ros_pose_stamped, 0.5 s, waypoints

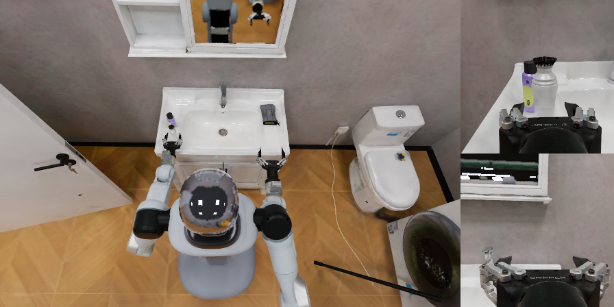R 393 -263 224, 100 -3 2, -3 -100 2, 101. L 595 268 12, 98 0 -20, 0 -100 0, 71. Camera -179 -43 1269, 45 -2 -89, 0 -100 2
right_pose: {position: {x: 0.3928, y: -0.2635, z: 0.2244}, orientation: {x: 0.699, y: -0.003, z: 0.714, w: 0.015}}
right_gripper: {position: 0.1010}
left_pose: {position: {x: 0.5947, y: 0.2680, z: 0.0117}, orientation: {x: 0.775, y: -0.001, z: 0.632, w: 0.000}}
left_gripper: {position: 0.0709}

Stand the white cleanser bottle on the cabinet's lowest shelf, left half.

left_pose: {position: {x: 0.5973, y: 0.2679, z: 0.0099}, orientation: {x: 0.777, y: 0.000, z: 0.630, w: 0.002}}
left_gripper: {position: 0.0000}
